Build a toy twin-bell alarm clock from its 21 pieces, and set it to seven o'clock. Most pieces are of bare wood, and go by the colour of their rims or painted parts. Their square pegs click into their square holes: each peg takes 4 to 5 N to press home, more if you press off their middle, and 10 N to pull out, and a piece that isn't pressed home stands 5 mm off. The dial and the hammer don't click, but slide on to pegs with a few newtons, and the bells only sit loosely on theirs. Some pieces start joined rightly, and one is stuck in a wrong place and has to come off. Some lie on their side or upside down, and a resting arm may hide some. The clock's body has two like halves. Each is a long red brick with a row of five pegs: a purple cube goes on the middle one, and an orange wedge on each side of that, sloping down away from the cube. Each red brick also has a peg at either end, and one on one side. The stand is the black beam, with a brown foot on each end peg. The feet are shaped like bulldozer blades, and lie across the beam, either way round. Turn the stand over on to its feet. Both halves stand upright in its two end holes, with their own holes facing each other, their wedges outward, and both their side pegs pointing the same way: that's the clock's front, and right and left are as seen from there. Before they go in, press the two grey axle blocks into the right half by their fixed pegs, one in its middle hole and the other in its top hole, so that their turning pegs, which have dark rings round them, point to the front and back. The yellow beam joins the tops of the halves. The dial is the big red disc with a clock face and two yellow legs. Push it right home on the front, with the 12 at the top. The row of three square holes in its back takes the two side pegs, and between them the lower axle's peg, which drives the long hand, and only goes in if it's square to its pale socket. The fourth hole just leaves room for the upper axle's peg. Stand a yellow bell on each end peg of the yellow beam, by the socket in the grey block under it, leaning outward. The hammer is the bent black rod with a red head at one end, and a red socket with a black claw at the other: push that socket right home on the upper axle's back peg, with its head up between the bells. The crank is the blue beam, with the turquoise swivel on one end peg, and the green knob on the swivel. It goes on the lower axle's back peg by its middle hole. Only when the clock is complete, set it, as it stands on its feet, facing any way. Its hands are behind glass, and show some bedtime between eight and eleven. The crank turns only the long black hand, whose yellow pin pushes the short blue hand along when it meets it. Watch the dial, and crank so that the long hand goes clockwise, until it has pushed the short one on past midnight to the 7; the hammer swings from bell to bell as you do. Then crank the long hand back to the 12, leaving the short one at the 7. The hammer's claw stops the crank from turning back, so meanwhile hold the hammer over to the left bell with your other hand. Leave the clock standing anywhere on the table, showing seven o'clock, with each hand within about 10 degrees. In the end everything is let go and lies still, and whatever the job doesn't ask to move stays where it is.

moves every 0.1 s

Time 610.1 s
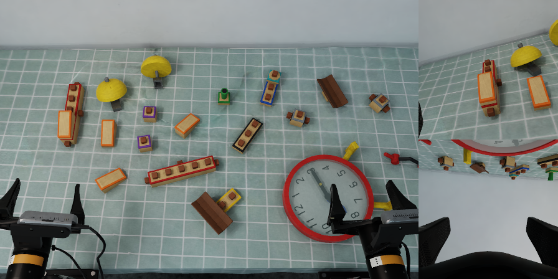C566 R576670303498524597400507496099 L427668303498521598596528496099

R497500501497499503460 L504500501498502499500
R495499501495499506460 L509500503496504498500
R489498502489498512463 L518500505492509496500
R485496503486497516482 L525498507489512494500
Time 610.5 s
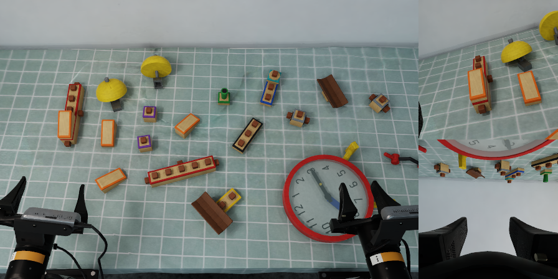C566 R574671303494531595400499494051 L430669304504527596596527489099

R478495506479497522493 L536498509485515492500
R472496508474498525500 L543500510481517491500
R467498509470500526500 L550503510479518492500
R465500509468501525500 L554505509478517494500
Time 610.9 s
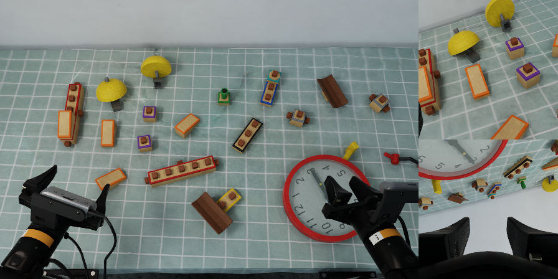C566 R565669305479553582405469495048 L444669307525546585592516465099

R463504509466504522500 L557509505478516496500
R462506510465505518500 L559511503479515499500
R460510509464507515500 L560515499481514502500
R458513508464508512500 L561517496482513504500
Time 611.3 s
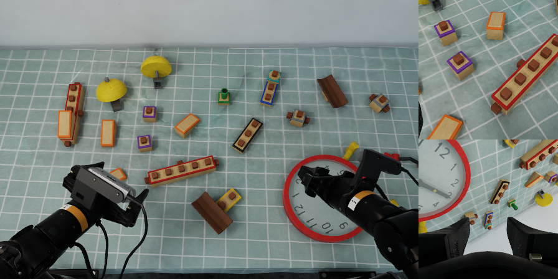C566 R552672309469576557414452517048 L464674307540565565583504445099

R455517505464510510500 L562522490483513506500
R453520503464511507500 L562525486484513507500
R452525499464512504500 L561530480486512509500
R451528496464512501500 L559533476487511509500
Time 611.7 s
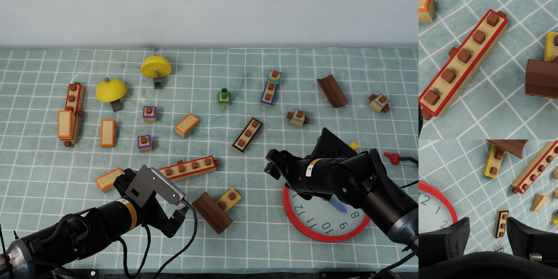C566 R536680311468591526421459546048 L485684302542579545573500432099

R451534491465513497500 L550532476490509509500
R451536487466514494500 L542530478492508508500
R457537484470513492500 L532526483495506506500
R464536483474512491500 L526523487497504504500
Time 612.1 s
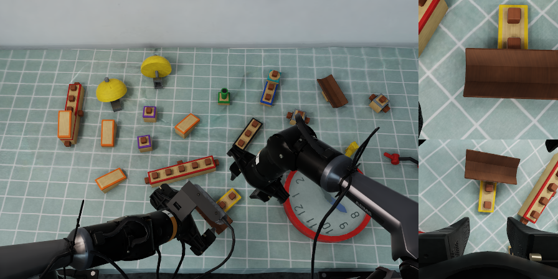C566 R520692308474597497428483568048 L497695294536587534567501425099

R473532483480509491500 L519516494498502501500
R479528485485507492500 L515511498
R487521489490504495500 L510505500
R492516492494503497500 L507501500
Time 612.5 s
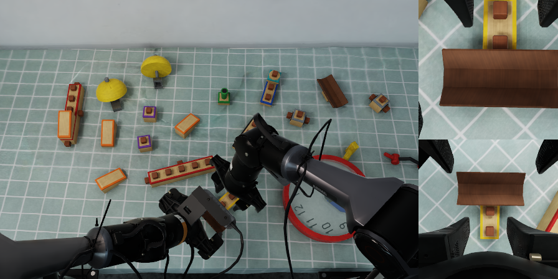C566 R514701304481597484432499573048 L500699294536588532566501425099

R496509495497501499500 L506499500
R498504498 L505499500
R499502500 L505499500
R499502499 L505499500
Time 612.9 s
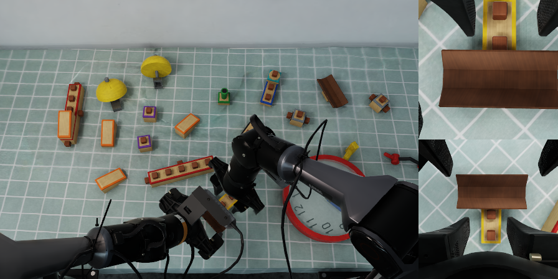C566 R513702303481597483433500574048 L500699294536588532566501425099

R499502499 L505499500
R500502499 L505499500
R500502499 L505499500
R500502499 L504499500
R500502499 L503500500
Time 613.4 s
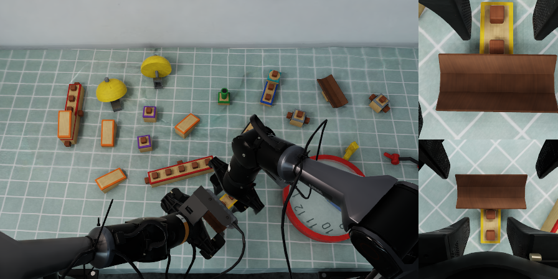C566 R513702303481597483433500574048 L501699294536587532566500425099

R500502499 L501500500
R500502499
hold
hold
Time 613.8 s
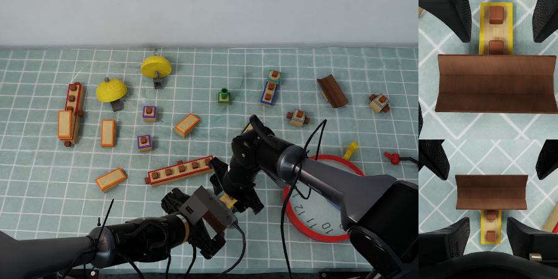C566 R513702303481597482433501574048 L502699294537587532566500425099

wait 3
R499502502 L503500502501501500500
R497503503501501501500 L505501504
R497503503 L505501504501501499500
R497504502 L504504504
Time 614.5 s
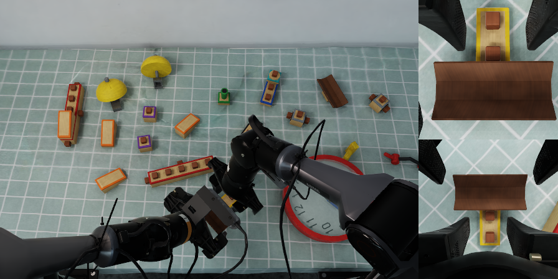C566 R513703304481597482433500575048 L503699294538587532564501423099

R498506500 L503506504
R499507499 L502507504
R499508499 L501508505
R499508498 L501508505
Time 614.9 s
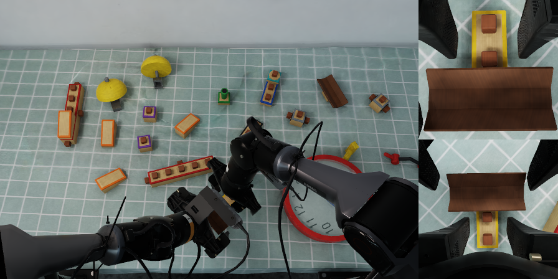C566 R512706304480597483434500575048 L505701295538587532564501423099

R498508498 L502508505
R498508498 L502508505
R499505499 L501506505
R499505499 L501505505
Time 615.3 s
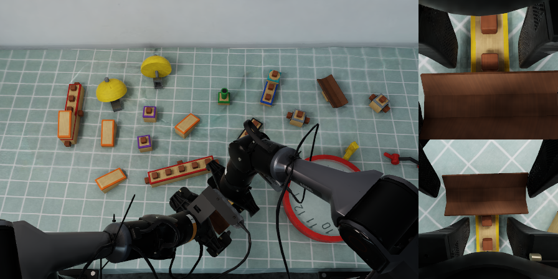C566 R511708304480597483434500576048 L505704295538587532564501423099

R499506498 L502506505
R499507498 L502506505
R500506498 L502506505
R500505499 L501505505
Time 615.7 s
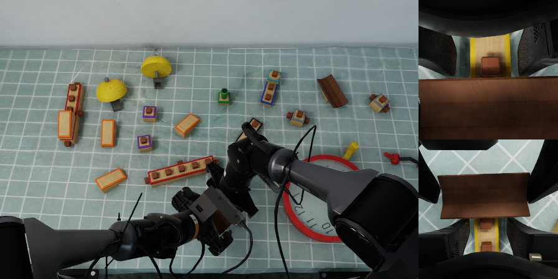C566 R511710303480597483434500576048 L506706296538587532564501423099

R500503499 L500503504
R500502499 L499501504
L499500503
L499500503
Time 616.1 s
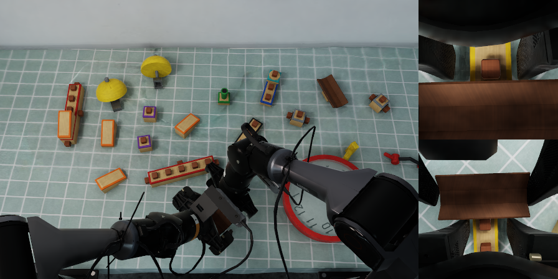C566 R511710303480597483434500575048 L507706296538587532564500423099

L499500503
L498500503
L498500502
L498500502
L498500502
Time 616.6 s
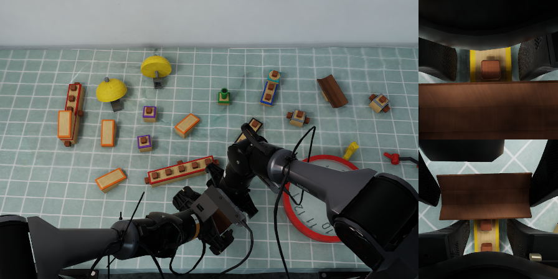C566 R511710303480597483434500575048 L507706297538587532564500423099

L498500502
L498500502
L498500502
L498500502
L498500502
L498500502
L499500502
L499500501
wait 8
R502493501 L496494499
R503486503 L494488496
R504481503 L492483494
R505476505 L492481492
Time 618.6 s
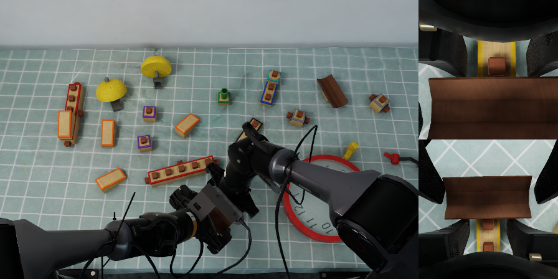C566 R511708302480596482433500575048 L505703297538587533565501424099

R505477506 L492484492
R505479507 L493487491
R504483506 L494490492
R504486505 L495492493
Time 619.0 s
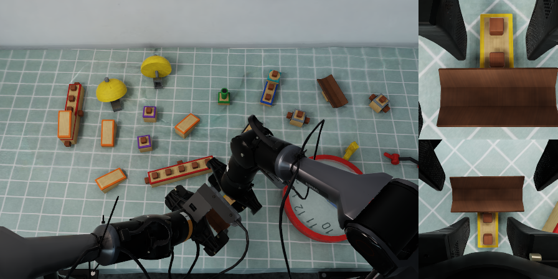C566 R512703303480596482433500574048 L503698295538586533565501424099

R503489505 L496495495
R503492504 L497498496
R502493504 L498499496
R502493504 L499499496
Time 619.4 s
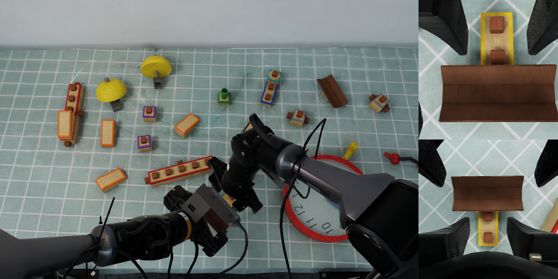C566 R512703303480596482433500574048 L503698295537587533565501424099

R502493504 L499499496
R502493504 L499499497
R502493504 L499499497
R502495503 L499499497
R501497502 L498499497
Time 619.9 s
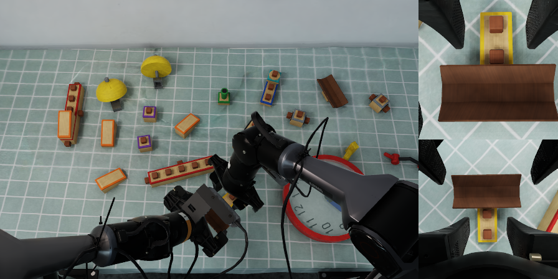C566 R513701304480596482433500575048 L503698295537587533565501424099

L498499497
L498499497
L499499497
L499499497
L498500497
L498500497
L498500497
L498500497
L498501497
L498501498
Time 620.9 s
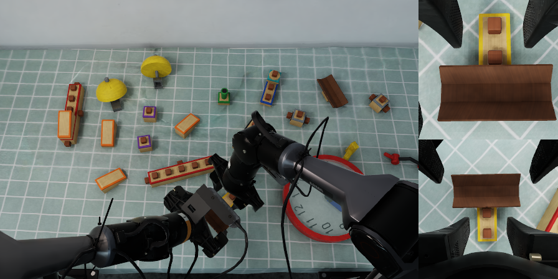C566 R513701304480596483433500575048 L503697294538586533565501424099

L498501498
L498501498
L498501498
L498501498
L498501498
L498501498
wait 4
R500503499 L501503501
R499506498 L502505503
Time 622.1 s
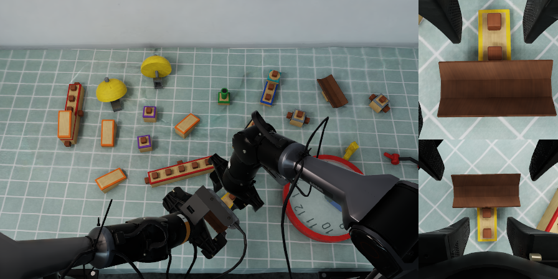C566 R513701304480596483433500575048 L503698294538587533565501424099

R499508497501500501500 L503507504500499500500
R498510497 L504510504
R498512496 L505511505500499500500
R498509497 L505508504
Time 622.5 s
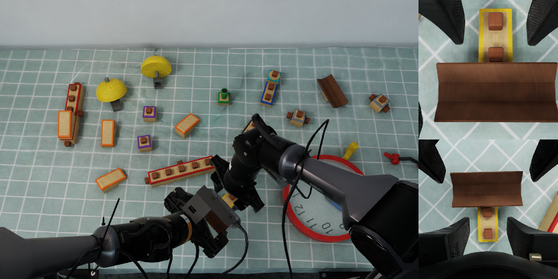C566 R513702304480597484434499575048 L503700294537587533566501424099

R498510496 L505508504
R497511495 L505508504
R497513495 L506509505
R496514495 L506510505
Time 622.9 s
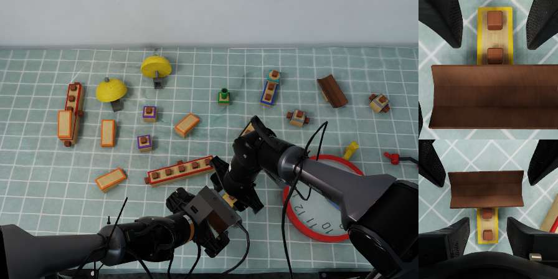C566 R513704304480597484434499575048 L504702295537587533566501424099

R497513495 L506508505
R497513495 L506508505
R497513494 L506509506
R497514494 L507509506
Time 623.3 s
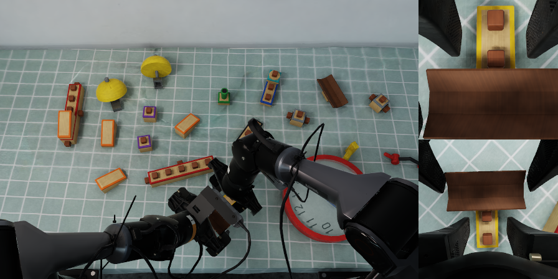C566 R512706304480597484434498575048 L505704296537587533566501424099

R497513495 L507508506
R498512495 L507506505
R498510495 L506503504
R499508495 L505502504
